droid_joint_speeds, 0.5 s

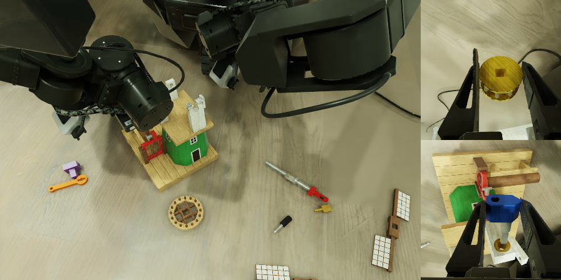R joints 62 108 -81 36 -60 96, 205 -81 197, -17 -20 -96, -62 -74 27, 33. L joints -63 114 -23 -28 58 -13, 27 154 193, -19 18 -97, -66 -75 -1, 38. Camera 516 163 642, -56 -14 -82, -25 97 0

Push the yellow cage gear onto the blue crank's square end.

[0.02, 0.03, -0.03, 0.04, 0.00, 0.03, 1.00, 0.00, 0.00, 0.00, 0.00, 0.00, 0.00, 1.00]
